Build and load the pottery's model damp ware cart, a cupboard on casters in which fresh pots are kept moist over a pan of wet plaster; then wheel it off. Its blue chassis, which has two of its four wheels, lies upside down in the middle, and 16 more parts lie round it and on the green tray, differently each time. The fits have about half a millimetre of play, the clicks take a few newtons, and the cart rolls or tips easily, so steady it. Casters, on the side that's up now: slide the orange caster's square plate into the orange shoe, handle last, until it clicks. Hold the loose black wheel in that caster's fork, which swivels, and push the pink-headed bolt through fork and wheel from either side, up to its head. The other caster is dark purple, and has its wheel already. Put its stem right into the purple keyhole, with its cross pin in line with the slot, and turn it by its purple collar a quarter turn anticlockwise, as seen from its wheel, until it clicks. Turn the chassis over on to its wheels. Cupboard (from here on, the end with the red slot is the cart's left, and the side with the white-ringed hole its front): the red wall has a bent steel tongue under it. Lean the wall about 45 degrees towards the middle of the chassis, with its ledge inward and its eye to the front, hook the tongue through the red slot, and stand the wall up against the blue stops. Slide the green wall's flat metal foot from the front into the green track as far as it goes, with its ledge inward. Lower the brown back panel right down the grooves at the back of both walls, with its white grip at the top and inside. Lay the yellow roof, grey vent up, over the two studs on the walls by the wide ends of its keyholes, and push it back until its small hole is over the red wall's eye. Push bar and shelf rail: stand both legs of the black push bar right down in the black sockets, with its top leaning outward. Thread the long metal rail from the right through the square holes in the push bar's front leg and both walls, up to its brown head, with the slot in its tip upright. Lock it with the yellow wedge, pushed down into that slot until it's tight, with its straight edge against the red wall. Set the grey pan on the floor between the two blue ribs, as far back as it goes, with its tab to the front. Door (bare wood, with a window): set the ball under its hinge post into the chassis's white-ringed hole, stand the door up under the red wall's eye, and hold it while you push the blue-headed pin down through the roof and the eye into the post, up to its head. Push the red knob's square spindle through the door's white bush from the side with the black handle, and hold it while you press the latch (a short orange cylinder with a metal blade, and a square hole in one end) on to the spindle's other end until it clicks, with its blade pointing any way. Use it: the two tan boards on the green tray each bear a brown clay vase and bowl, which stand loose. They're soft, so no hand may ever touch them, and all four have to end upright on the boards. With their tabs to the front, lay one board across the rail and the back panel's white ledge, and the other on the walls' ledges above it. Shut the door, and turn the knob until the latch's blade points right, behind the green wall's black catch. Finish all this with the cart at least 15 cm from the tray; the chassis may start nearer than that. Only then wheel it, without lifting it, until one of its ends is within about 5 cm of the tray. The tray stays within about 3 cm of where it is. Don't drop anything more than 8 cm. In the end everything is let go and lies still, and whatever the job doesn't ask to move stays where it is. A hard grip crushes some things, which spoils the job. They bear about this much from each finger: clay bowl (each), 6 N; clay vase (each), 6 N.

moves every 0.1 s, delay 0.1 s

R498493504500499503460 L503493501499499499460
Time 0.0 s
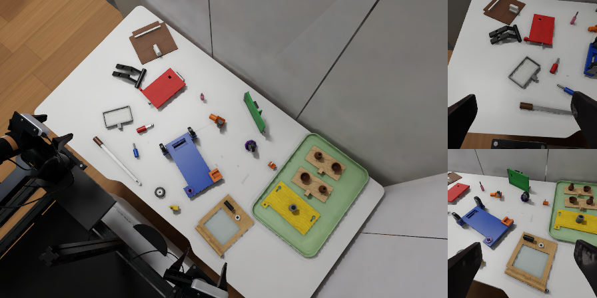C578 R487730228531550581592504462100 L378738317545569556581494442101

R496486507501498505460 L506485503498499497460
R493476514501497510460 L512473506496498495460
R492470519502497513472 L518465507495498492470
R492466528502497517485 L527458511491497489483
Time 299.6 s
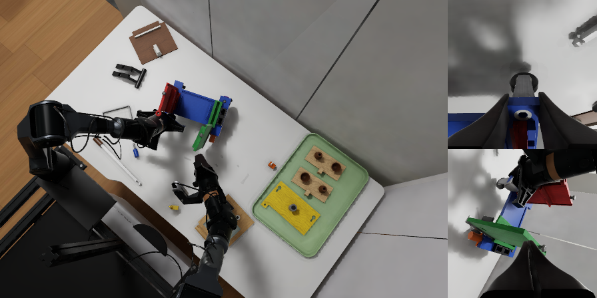C578 R479749298469539587476409532000 L450783340516587547406498535030

R496494500503498501500
R497496500
R498498500
hold
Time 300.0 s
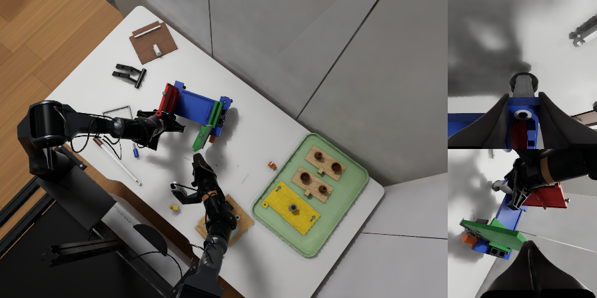C578 R478748298468537587476408530000 L450783340516587547406498535030

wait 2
L500500502498499500490
L500500502
L500500502497499500490
L500500502497500501490
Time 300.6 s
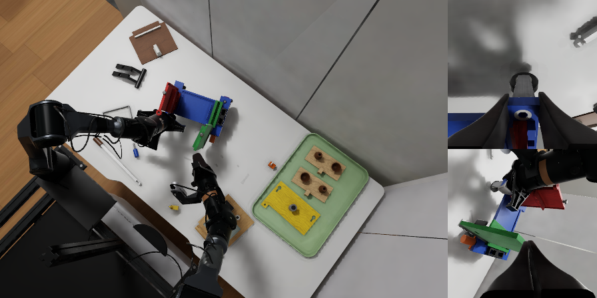C578 R477748298467536587476408529000 L450783340516588546406499535030

L500499502497500501490
L500499502496500501490
L500500502496500501490
L500500502496500502490
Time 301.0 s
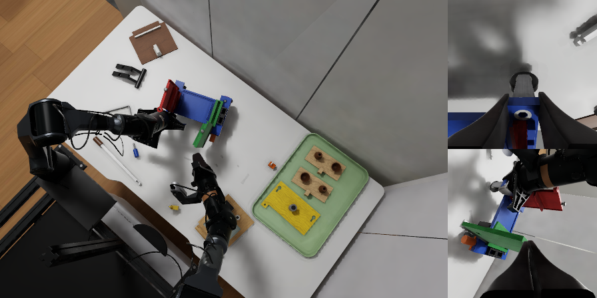C578 R477747298467536587476407529000 L450783341515589543406499534030

L500500502496500502490
L500500502495500502490
L499499502495500502490
L499499502495500502490
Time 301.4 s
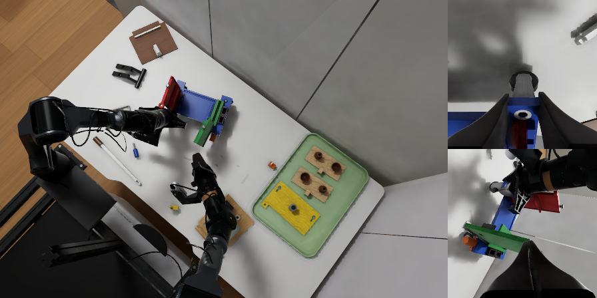C578 R477747298467536587476407529000 L451783342514591539406500534030

L499500502495500502490
L500499502495500501490
L501499502496500500490
L501499502496499501490
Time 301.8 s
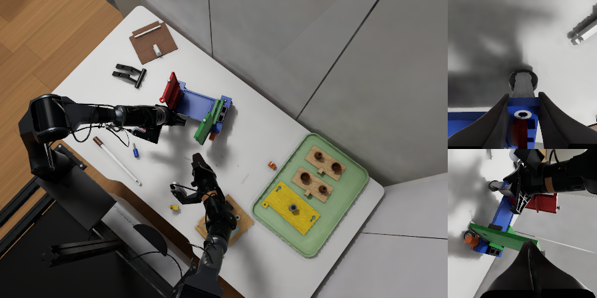C578 R477747298467536587476407529000 L450784342511594533406499534030

L502499502495499501490
L502499502495499500490
L501499502495499500490
L500500501496499501490
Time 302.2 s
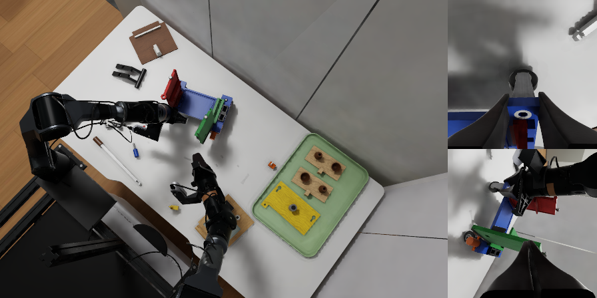C578 R477747298467536587476407529000 L451784344511595530406500534030

L500501500496499501490
L500502499496498501490
L499502499495498500490
L499503499495498500490
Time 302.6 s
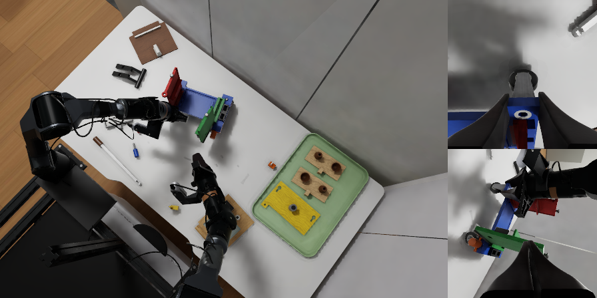C578 R477748298467536587476407529000 L451783344510596527406500535030

L499503499495498500490
L499503499496498500490
L499504498497498500490
L500504498498498500490
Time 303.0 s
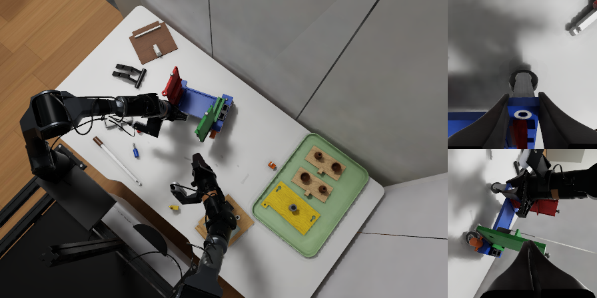C578 R477748298467536587476407529000 L451783345510596525406500535030

L500504498498498500490
L499504498498497500490
L499504498498497500490
L499504498498498500490
L499504498498498500490
L499504498498498500490
L499504498498498500490
L499504498498498500490
L499504498
L499503498
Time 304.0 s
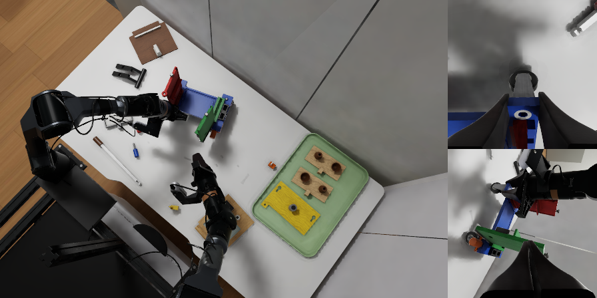C578 R477748298467536587476407529000 L451783344509597524406500535030

L499502499
hold
hold
hold
hold
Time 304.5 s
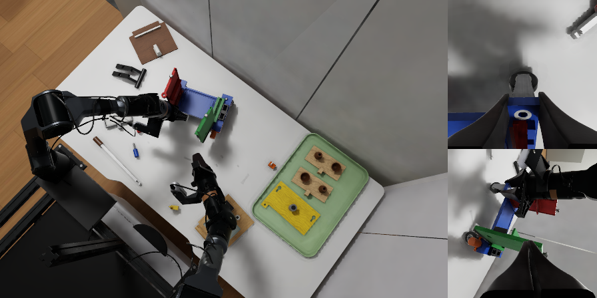C578 R477748298467536587476407529000 L451784344509597524406500534030

hold
hold
hold
hold
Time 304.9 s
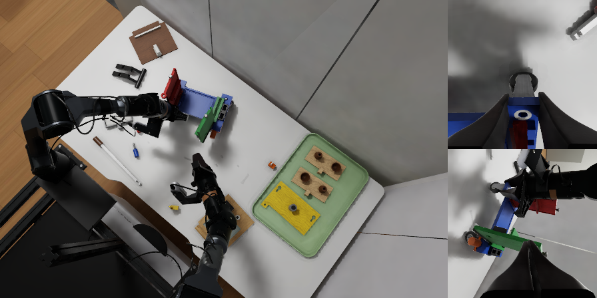C578 R477748298467536587476407529000 L451784344509597523406500534030

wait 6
R499497501500502503526
R497494502500503505526
R495491503500506510518
R494488503501507512500
R493484503501510516500
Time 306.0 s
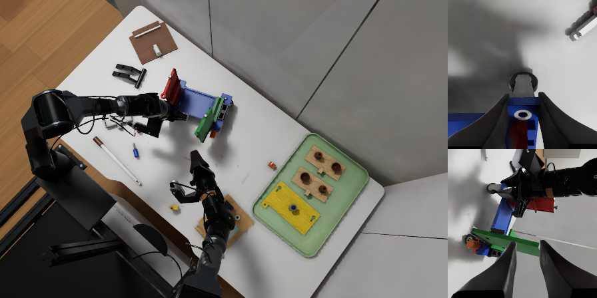C578 R476747299468534588483406530025 L450784344508597523406500534030

R493482503501511518500
R493481503501512521500
R495482502501512522500
R496483502500512522500
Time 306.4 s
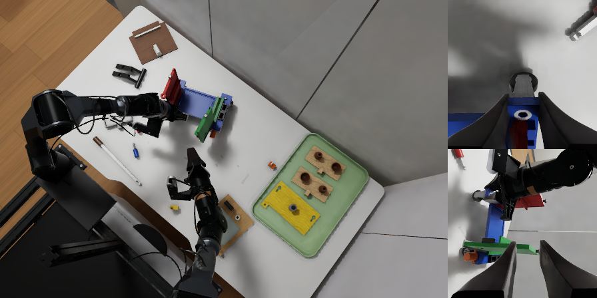C578 R474742300472528592502405530025 L450784344508597523406500533030

R496484501500512523500
R496486501500512523500
R497489501499512523500
R498490501499511523500
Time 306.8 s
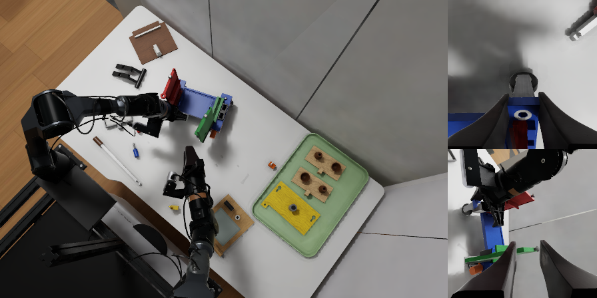C578 R472738301479522595532410528025 L450784344508597523406500533030

R498491501499511524500
R498494501499511524500
R498495501499511524500
R499497502499511524500
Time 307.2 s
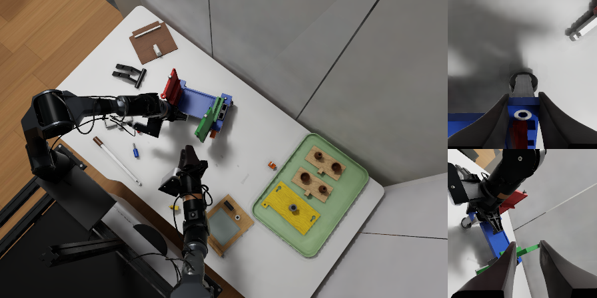C578 R471737301487520597557422524025 L450784344508597523406500533030

R499498503499511524500
R499502504499511523500
R499505505499511523500
R500507506499512523500
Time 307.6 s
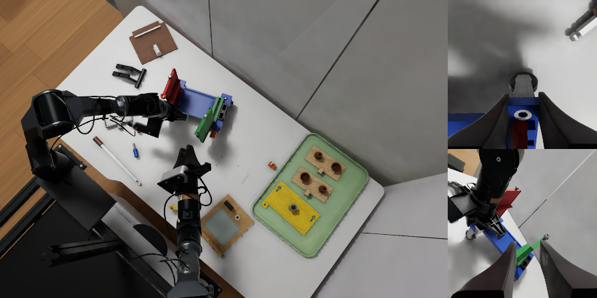C578 R471738302494520598578439517025 L450784344508597523406500533030

R500509506499512523500
R500511508499513522500
R500512509499514521500
R500515511500515521500
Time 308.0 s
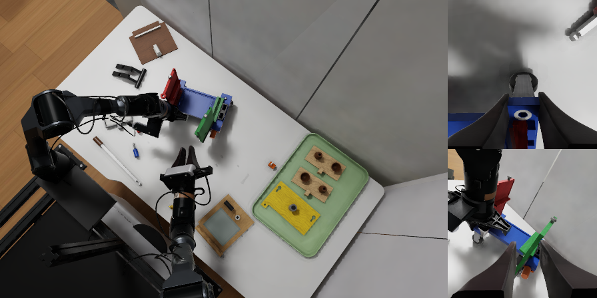C578 R471742303502523597590458508025 L450784344508597523406500533030

R501518512500516520500
R501523511500518519500
R501526510500519518500
R502529507501520516500
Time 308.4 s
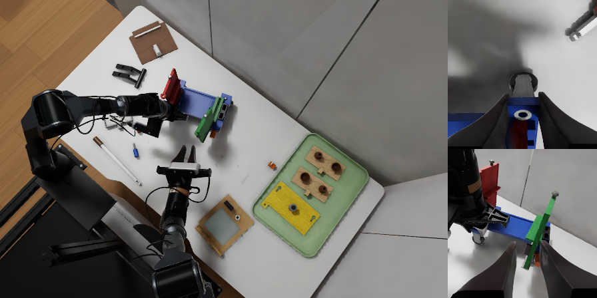C578 R472752306517529594597480489025 L450784344508597523406500533030

R503530505501520514500
R501519504502514510500
R501516503502512508500
R501514502503511506500
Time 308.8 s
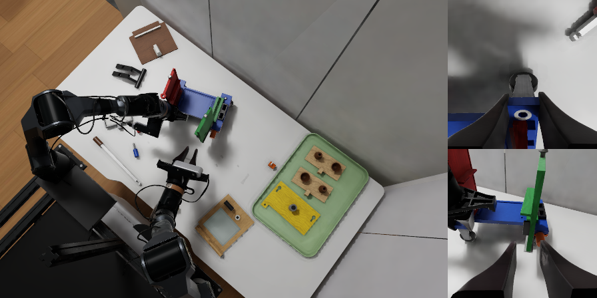C578 R473763306532534589595493469025 L450784344508597523406500533030

R500513502502510505500
R501511503502508504500
R502508506502506503500
R502506507503505503500
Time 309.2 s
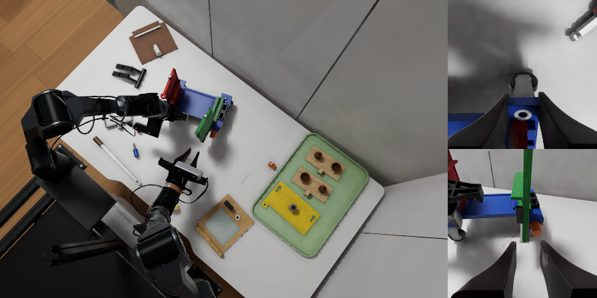C578 R475769306540535584591497458025 L450784344508597523406500533030

R501504507503504502500
R500501506503503502500
R501499507
R501498509
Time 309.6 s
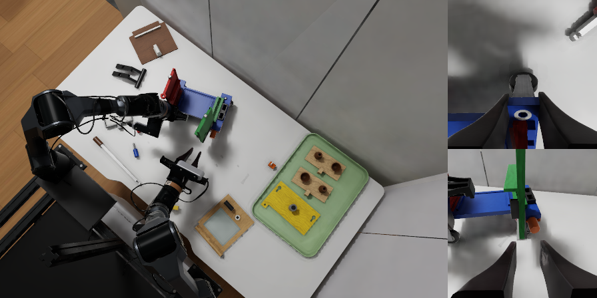C578 R476771307543536583589499454025 L450784344508597523406500533030

R502498511
R501497510
R499496508
R497495507
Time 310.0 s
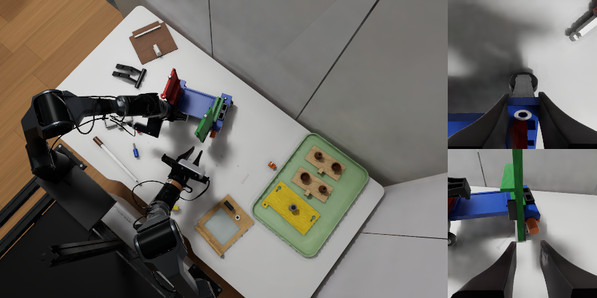C578 R477772308545535582588499453025 L450784344508597523406500533030

R496496506
R496496506
R496496506
R496496506
R496496505
R496496505
R497496504
R498496504
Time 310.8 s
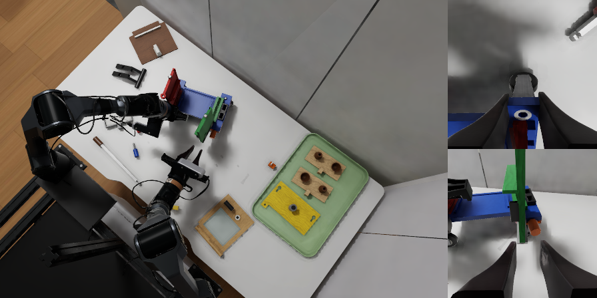C578 R476772309544535583588499453025 L450784344508597523406500533030

R498497504
R498496504
R498497504
R498497503
R498497503
R498497503
R498497503
R498497503
R498497503
R499498502
R500498501
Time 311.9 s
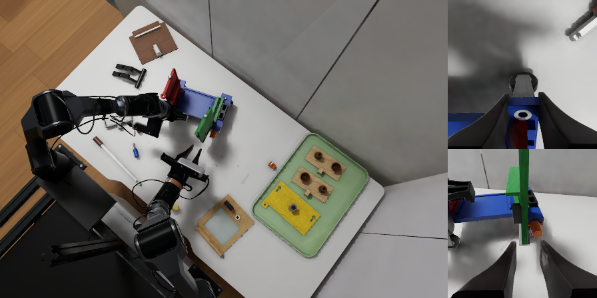C578 R476772309543534583589500454025 L450784344508597523406500533030

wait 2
R502501506
R504504511501499500500
R505506515
R505508515501499499500
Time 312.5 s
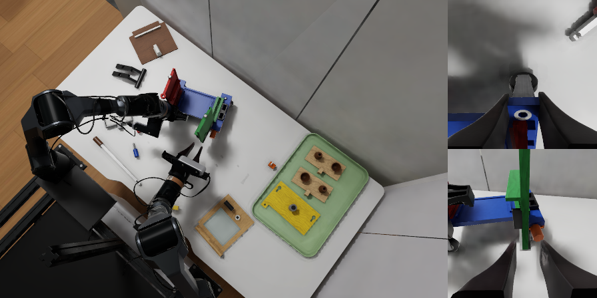C578 R477772312543533584589500454025 L450784344508597523406500533030

R503506511
R503506509
R503504508
R504504508
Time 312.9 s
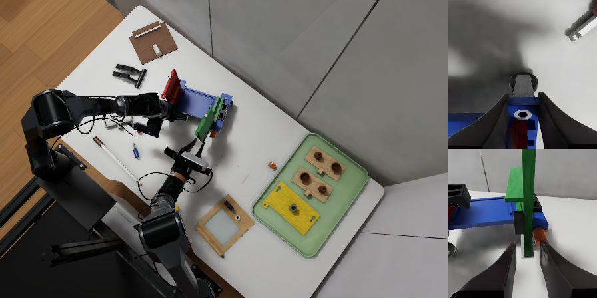C578 R478774315543532584589500455025 L450784344508597523406500533030

R503504507
R503505507
R503505507
R503505507
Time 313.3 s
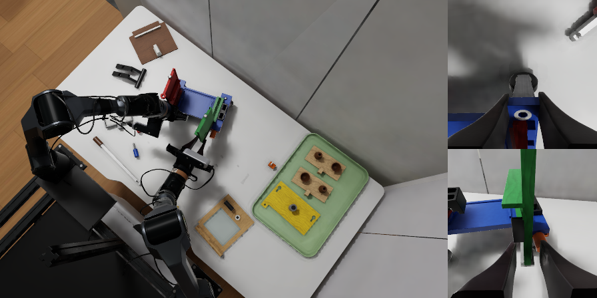C578 R480774318543532584589500454025 L450784344508597523406500533030

R502505505
R500504503499500500474
R499503501499500500474
R499503500499499500488
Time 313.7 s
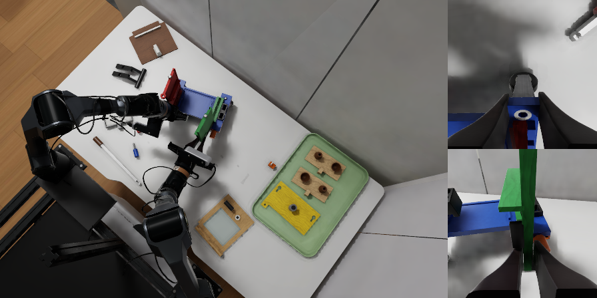C578 R480775320543532584589501454010 L450784344508597523406500533030

R500503500499500500493
R500503499499500500493
R500503499499500500493
R500503499
R500503499
R500503499
R500503499
R500503499
R500502499
R500502499
R500502499
R500502499
R500502500
R500502499
R500502499
R500502500
R500502500
R500502499
R500502499
R500502500
R500502500
R500502499
R500502499
R500502499
R500502500
R501502500
R501502500
R500502500
R501502499499498501493
R503501499498496501493
R504501499497494501493
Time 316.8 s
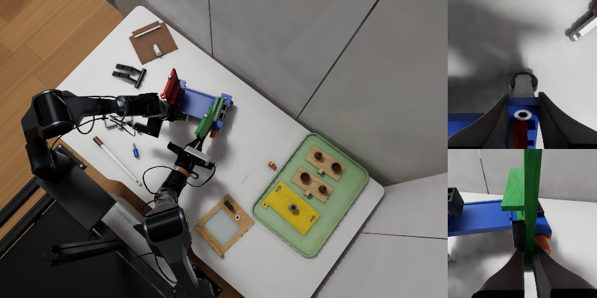C578 R480775320542532585590500455008 L450784344508597523406500533030

R505501499497493501493
R505501498497493501493
R504501498497493501493
R504501497497493501493
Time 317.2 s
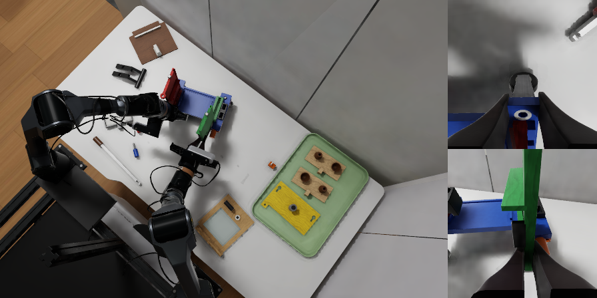C578 R482775320537533587592500461008 L450784344508597523405500533030

R504501497497493501493
R504501500497495501493
R504502504498497501493
R503502506
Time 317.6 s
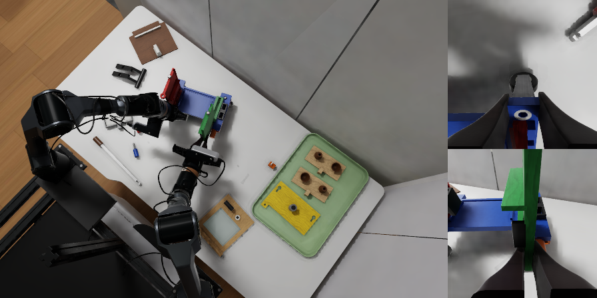C578 R483774321530535589595500468008 L450784344508597523405500533030

R504502507
R504502508
R504502508
R504503507
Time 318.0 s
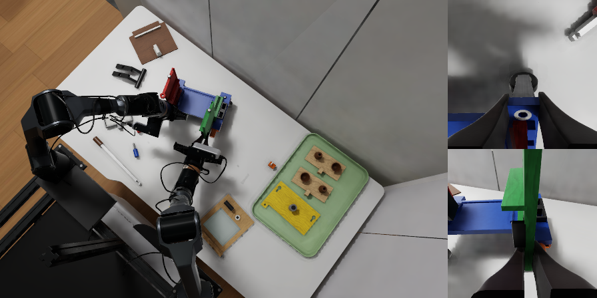C578 R483774322529535589595501469008 L450784344508597523405500532030

R505503507 L502500498
R506503508 L502500498
R506503507 L502500497
R506503504 L503500497500504500490
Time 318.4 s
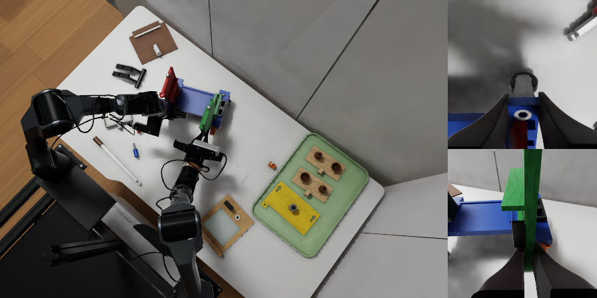C578 R483774325528535589595501470008 L449784345508597523404501529030

R507503502 L503500496500504500490
R506503501 L503500496501505500490
R506503501 L503500496501505500490
R506503501 L504500496500504500490
R506503501 L504500496500504500490
R506503501 L503500496501504500490
R506503501 L503500496501505500490
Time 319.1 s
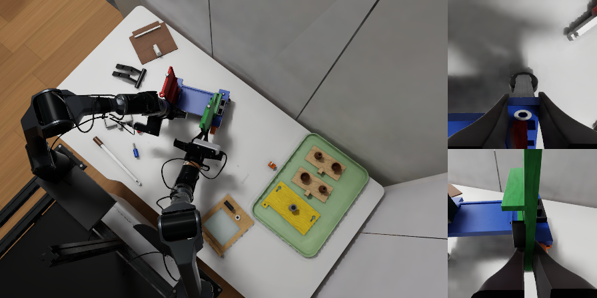C578 R483774326528535589595501470008 L449784345507597523404501528030

R506503501 L503500496500505500490
R506503500 L504500496500505500490
R506503500 L503500496501505500490
R506503500 L503500496501505500490
R506503500 L503500496500505500490
R506503500 L503500496500505500490
R506503500 L504500496501505500490
R506503500 L504500496501505500490
R506503500 L503500496500505500490
R506503500 L503500496500505500490
R506503500 L503500496501505500490
R506503500 L503500496501505500490
R506503500 L504500496500505500490
R506503500 L504500496500505500490
R506503500 L503500496501505500490
R506503500 L504500496501505500490
R506503500 L503500496500505500490
R505503498 L503500496500505500490
R504503496 L503500496501505500490
R503502495 L504500496501505500490
R503502493 L504500496500505500490
R502502491 L504500496500505500490
R501502490 L503500496501504500490
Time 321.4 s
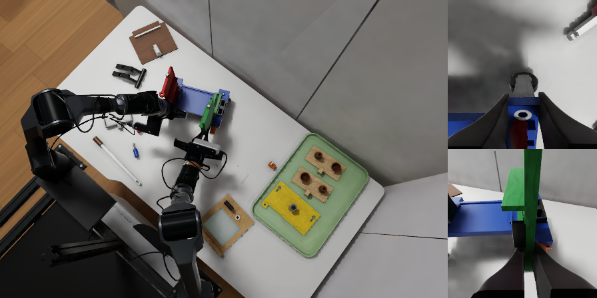C578 R483774325528535589595500470008 L449784345508597523404501529030

R501502492499501500517 L503500496500503500490
R500502493499501500517 L502500496
R500501494499501500513 L502500497
R500499497 L502500497
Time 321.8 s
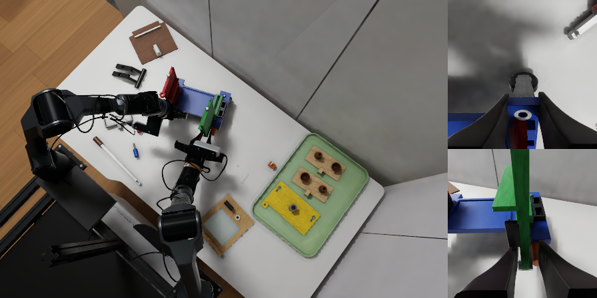C578 R484775324529536589595500469023 L450784345508597523405501531030

R500498497 L502500497
R499498498 L502500497
R498498493 L502500497
R497497489 L501500498
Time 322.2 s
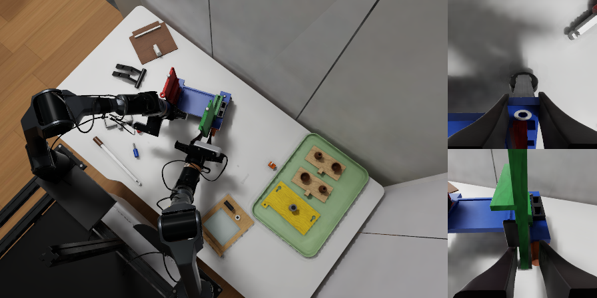C578 R484776324529537588595500469023 L450784345508597523405501532030

R497497487
R495493488
R495489491503500500500
R495488491504500500500
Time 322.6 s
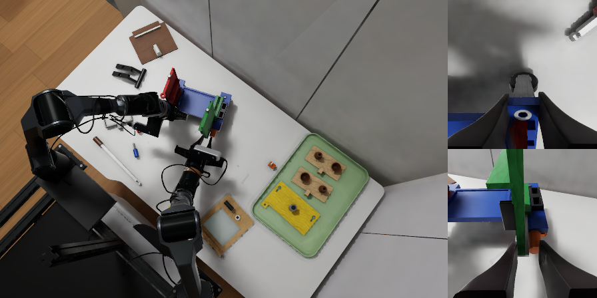C578 R484778320529539587595499468023 L450784344508597523405501532030

R496488491504500500500
R496489491503500500500
R496489494503500500500
R496490497503500499500
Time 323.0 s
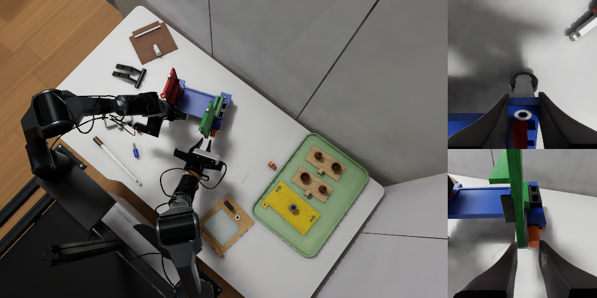C578 R483777317529539587595500468023 L450784344508597523405501532030

R497490499503500499500
R498490499503500499500
R498491499503500499500
R498490499503500499500
R498491499
R498491499
R498491499
R498491499
R498491499
R498491499
R498491499
R498491499
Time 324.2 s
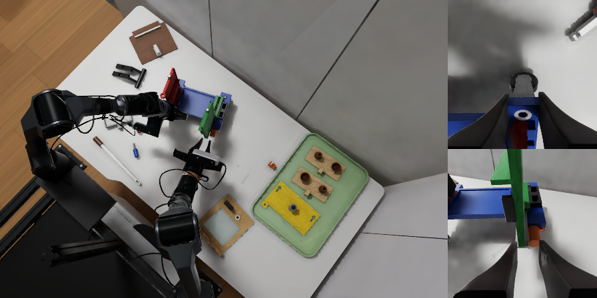C578 R483777317530538587595500468023 L450784344508597523405501532030

R498492499
R499495499
R499498500
R500499500
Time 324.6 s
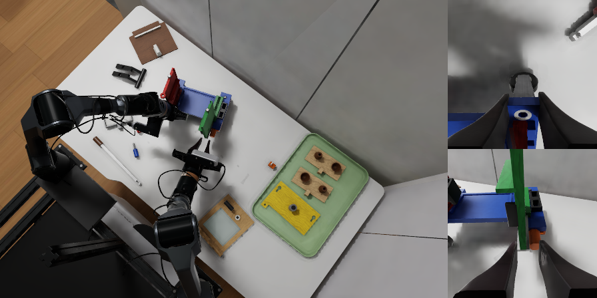C578 R483775317530536588595500468023 L450784344508597523405501532030

hold
R499499500499493500476
R498500501497486500476
R496501501496480500489
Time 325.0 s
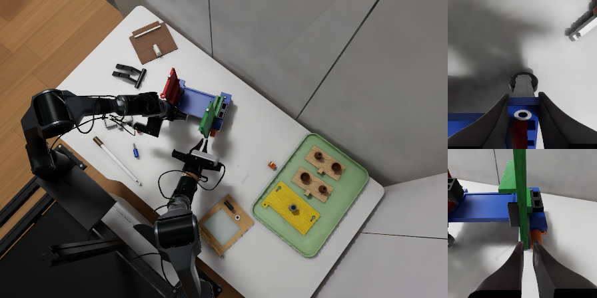C578 R482774317527536589596499471005 L450784344508597523405501532030

R494503501494478501500
R492504500494478501500
R492504500494479500500
R494503499496486500500
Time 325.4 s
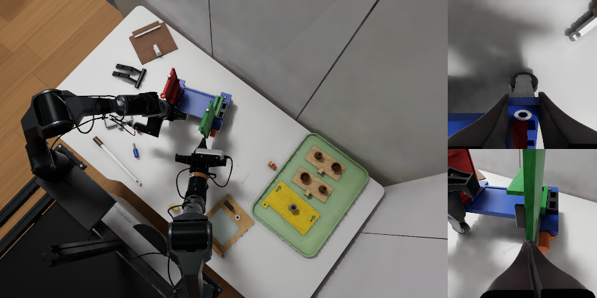C578 R481774317506541591600500493000 L450784344508597523405501532030

R496503499497492500500
R500501505499497500500
R503499510
R504498514
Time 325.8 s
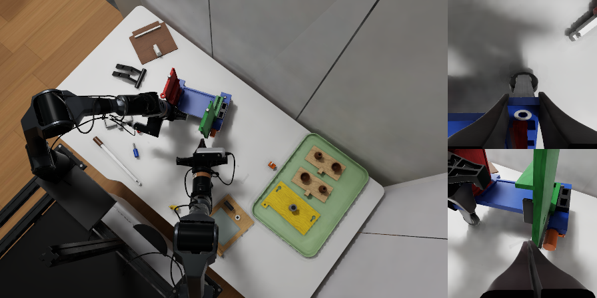C578 R480775317498543590600500502000 L450784344508597523405501532030

R506501515
R504503510
R504504509
R504504509
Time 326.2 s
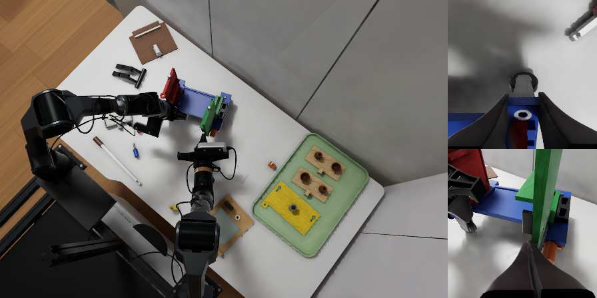C578 R481774321498542591600500503000 L450784344508597523405501532030

R504504510
R504504508
R504504507
R504504508
